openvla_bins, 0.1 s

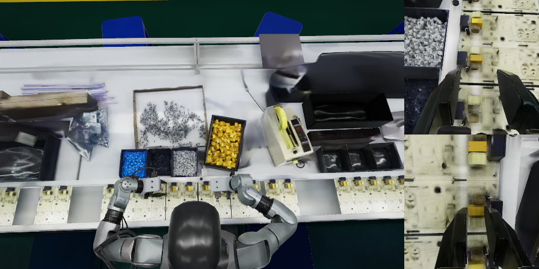R 87 221 982, -35 31 88, -2 -95 33, 16. L -152 219 949, 74 22 63, 3 93 -36, 38. Camera 1079, 1 -34 -94

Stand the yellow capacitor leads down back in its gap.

128 128 125 127 127 128 0 128 128 128 128 128 128 116
